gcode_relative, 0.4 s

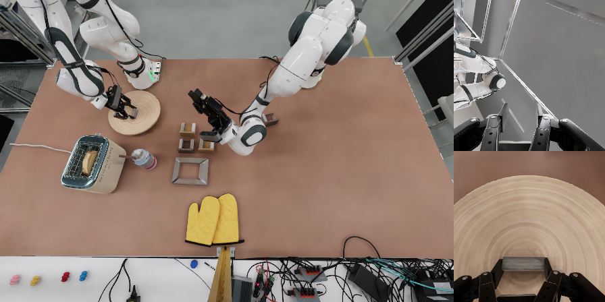R 249 -532 31, -3 48 -88, 100 -3 -5, 63. L 410 -94 407, -34 -58 74, 38 64 67, 44. Camera 828 28 931, -35 -1 -94, 0 100 -1

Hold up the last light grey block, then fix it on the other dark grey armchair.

T1 G91 G1 X0.0 Y0.0 Z0.0 A0.1 B0.2 C0.1 S22.3
T2 G91 G1 X0.0 Y0.0 Z0.0 A0.0 B0.0 C0.0 S44.3
